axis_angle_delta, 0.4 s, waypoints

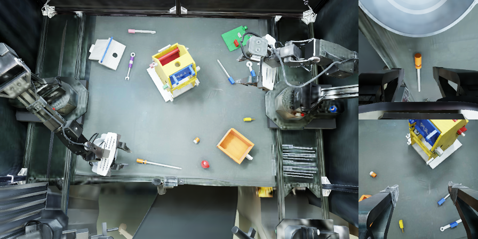R 31 -195 326, 7 65 -76, 99 -11 0, 62. L -231 181 71, -8 -46 -89, 98 -18 0, 42. Camera -267 -11 1064, 19 0 -98, 2 -100 1

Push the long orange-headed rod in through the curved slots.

right position: 0.4 0.5 0.3; rotation: 0.17 -0.71 -0.69 0.8; gripper: 6.2
left position: -0.6 -1.6 -1.9; rotation: 0.06 -0.06 1.00 1.4; gripper: 4.2
